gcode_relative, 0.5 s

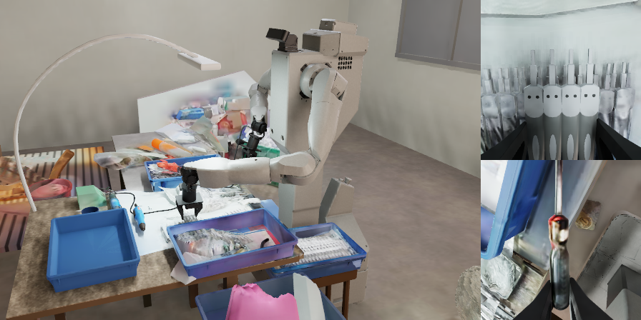R 222 -204 90, 37 1 -93, -85 -39 -35, 14. L 626 211 54, 0 -22 -98, -100 0 0, 55. Camera 956 1765 876, -32 -88 -34, -94 34 0

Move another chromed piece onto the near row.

T1 G91 G1 X8.1 Y2.5 Z7.0 A0.3 B-0.4 C2.3 S0.0
T2 G91 G1 X-9.8 Y-0.1 Z2.5 A0.0 B-0.2 C0.6 S14.8
